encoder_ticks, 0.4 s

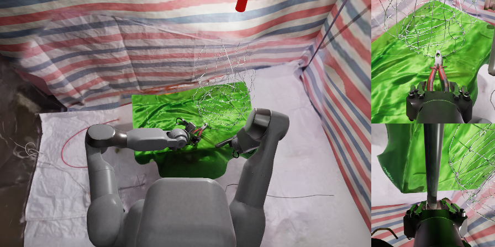R joints 48 73 -154 101 56 -37 17, 523 -440 100, 54 -46 -70, 83 45 35, 35. L joints -15 -69 80 -94 -108 25 -37, 491 -92 70, 38 -35 -86, -68 -74 0, 61. Camera 67 -32 1264, 38 0 -92, 1 -100 0
2600,2883,294,3197,2686,1630,2244,35,1873,1258,2959,977,825,2330,1632,61

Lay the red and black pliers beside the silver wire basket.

2600,2883,294,3197,2686,1630,2244,0,1912,1248,2930,969,714,2226,1455,20
